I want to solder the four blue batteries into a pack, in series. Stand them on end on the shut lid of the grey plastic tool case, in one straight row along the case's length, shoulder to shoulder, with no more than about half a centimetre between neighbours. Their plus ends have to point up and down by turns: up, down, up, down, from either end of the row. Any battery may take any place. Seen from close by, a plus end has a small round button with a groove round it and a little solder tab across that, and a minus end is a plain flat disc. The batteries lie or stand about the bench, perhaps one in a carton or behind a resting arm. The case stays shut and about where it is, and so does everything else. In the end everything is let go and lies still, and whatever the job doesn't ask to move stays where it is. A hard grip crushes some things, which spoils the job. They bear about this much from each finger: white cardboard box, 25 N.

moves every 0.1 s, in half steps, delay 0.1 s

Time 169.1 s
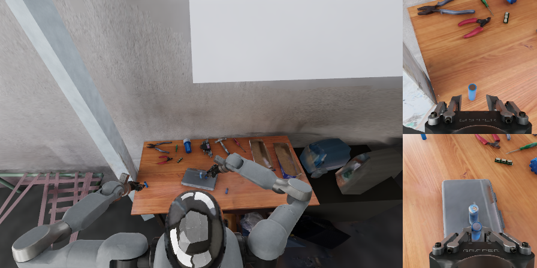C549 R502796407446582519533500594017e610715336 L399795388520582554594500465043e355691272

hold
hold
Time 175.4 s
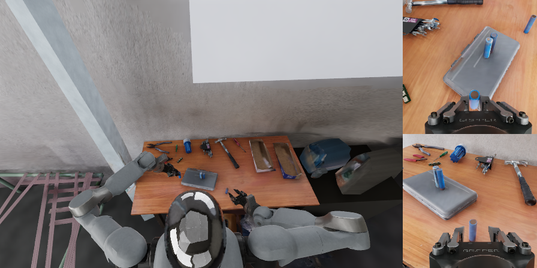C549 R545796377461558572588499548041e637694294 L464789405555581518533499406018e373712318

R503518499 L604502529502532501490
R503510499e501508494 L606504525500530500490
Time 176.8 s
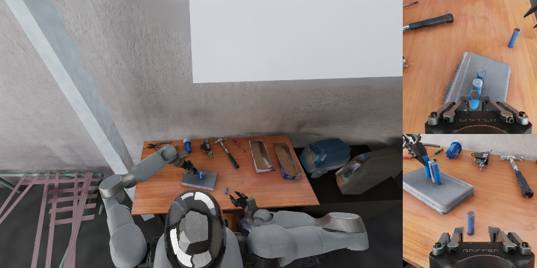C549 R546799377463558573589500546042e637696294 L491795409558581505509500400018e393715337

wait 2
L504502500
L508504498
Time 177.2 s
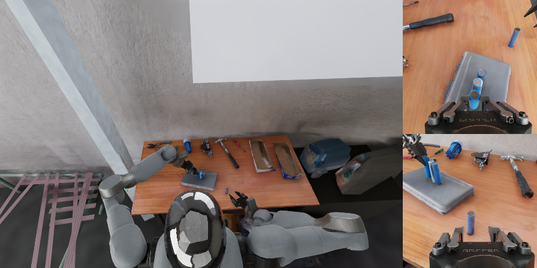C549 R546799377463558573589500546042e637696294 L491795409558581505509500400018e393715337

L510506495
L508508495
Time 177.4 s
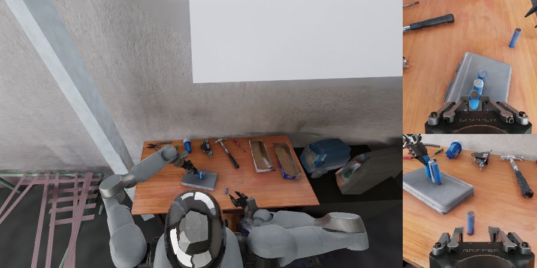C549 R546799377463558573589500546042e637696294 L492795409558581505509500400018e393715337

L505506496
L501506498
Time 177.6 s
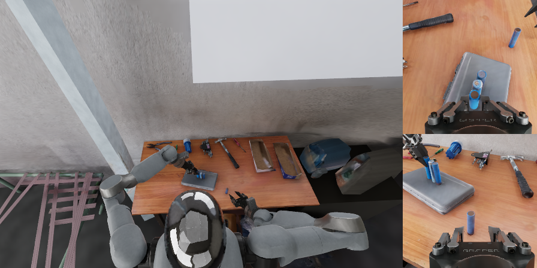C549 R546799377463558573589500546042e637696294 L492796409558581505509500400018e393716338

L500506500
L500508500e498490503
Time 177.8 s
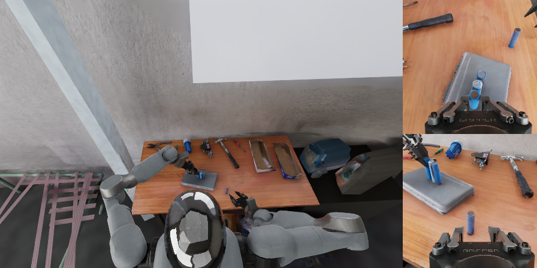C549 R546799377463558573589500546042e637696294 L492796409558581505509500400018e393716338

L501506498e498488503
L500504500
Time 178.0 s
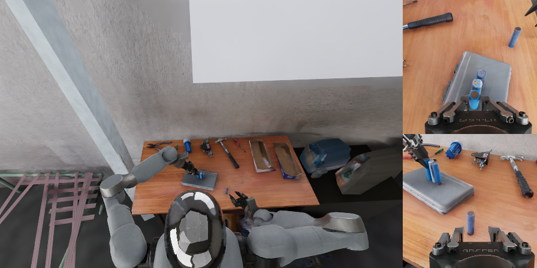C549 R546799377463558573589500546042e637696294 L492797409558581505509500400018e393715338

L500504500
L500506500
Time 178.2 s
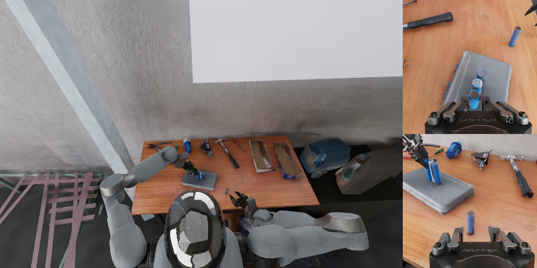C549 R546799377463558573589500546042e637696294 L492797409558581505509500400018e393714338

L501508498
L500500500
